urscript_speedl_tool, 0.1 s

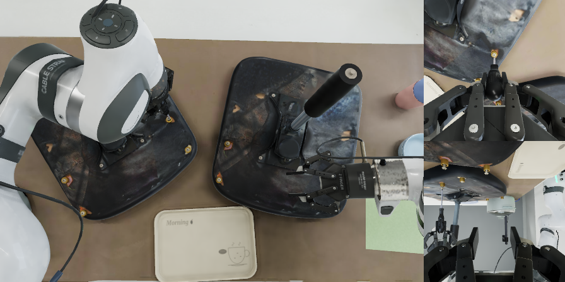R 196 636 -3, -91 42 -6, 6 -1 -100, 45. L -116 649 189, 1 100 -1, 46 0 89, 26. Camera 874, 1 99 15, 100 -1 0

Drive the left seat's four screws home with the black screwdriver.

speedl(in_tool([0.000, 0.000, 0.000, 0.00, 0.00, 0.00]), a=5) # right
rq_move(123) # right
speedl(in_tool([0.000, 0.000, 0.000, 0.00, 0.00, 0.00]), a=5) # left
rq_move(255) # left
